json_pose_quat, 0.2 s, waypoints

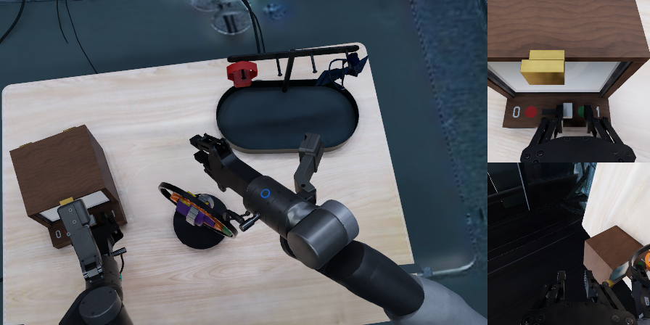R 412 29 286, 69 57 -46, -50 -9 -86, 25. L 375 252 53, 74 19 -64, 24 -97 -1, 27. Camera 120 -1 1121, 30 -4 -95, -13 -99 0
{"right": {"position": [0.412, 0.029, 0.286], "rotation": [0.495, -0.720, 0.459, -0.161], "gripper": 0.025}, "left": {"position": [0.375, 0.252, 0.053], "rotation": [0.057, -0.900, -0.106, -0.419], "gripper": 0.027}}

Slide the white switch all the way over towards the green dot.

{"right": {"position": [0.412, 0.029, 0.287], "gripper": 0.026}, "left": {"position": [0.374, 0.251, 0.053], "rotation": [0.056, -0.901, -0.105, -0.418], "gripper": 0.026}}
